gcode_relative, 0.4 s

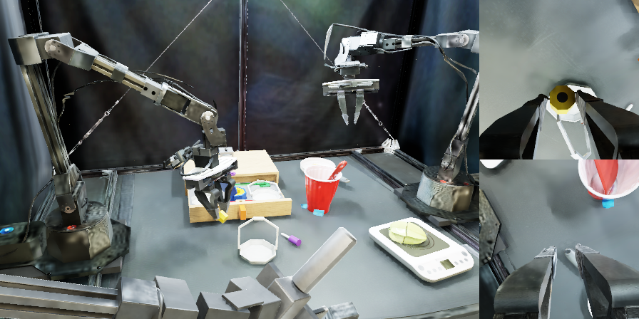R 153 -248 226, -51 13 -85, 45 88 -13, 15. L -35 161 92, -11 -7 -99, 72 -70 -3, 22. Camera -745 287 525, 90 -21 -39, -23 -97 1

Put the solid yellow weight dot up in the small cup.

T1 G91 G1 X0.0 Y0.0 Z0.0 A0.0 B0.0 C0.0 S15.3
T2 G91 G1 X34.2 Y-24.6 Z16.2 A9.1 B-9.0 C-2.2 S10.9
